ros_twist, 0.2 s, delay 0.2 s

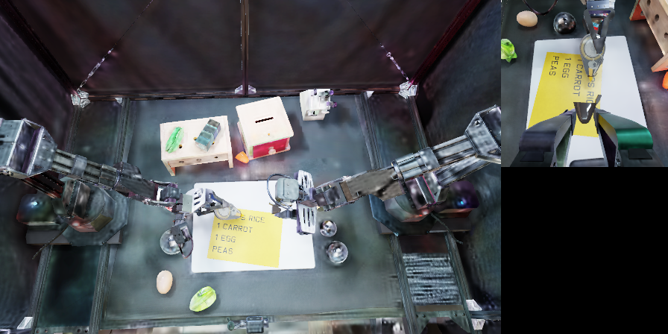R -48 -69 160, 4 64 -77, 100 -6 0, 18. L -12 78 84, -3 -78 -63, -3 -63 78, 14. Camera -274 16 972, 40 -2 -92, -3 -100 1

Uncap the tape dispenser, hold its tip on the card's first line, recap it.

right_twist: {linear: {x: 0.000, y: 0.000, z: 0.000}, angular: {x: 0.00, y: 0.00, z: 0.00}}
right_gripper: {position: 0.000}
left_twist: {linear: {x: -0.015, y: -0.040, z: 0.096}, angular: {x: -0.56, y: 0.04, z: -0.02}}
left_gripper: {position: 0.000}
